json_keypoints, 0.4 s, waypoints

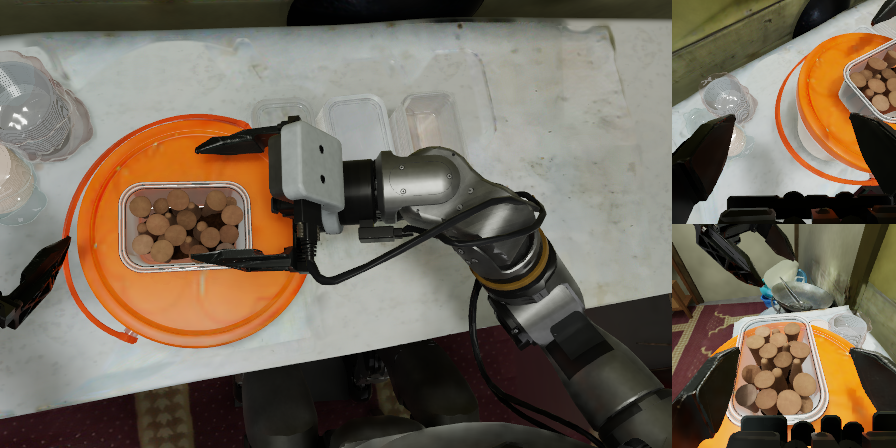R 249 204 269, 1 94 -34, 100 -3 -5, 82. L 232 346 279, 69 -38 -62, -47 -88 2, 82. Camera 153 199 704, 17 -21 -96, -4 -98 21
{"right": {"points": [247.4, 90.6, 309.7, 197.7, 204.9, 271.6, 299.3, 202.1, 266.5]}, "left": {"points": [149.7, 391.9, 353.0, 208.4, 301.5, 279.7, 256.4, 391.2, 278.2]}}

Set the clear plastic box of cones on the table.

{"right": {"points": [238.4, 101.2, 315.7, 186.8, 213.5, 274.2, 288.6, 213.9, 273.7]}}
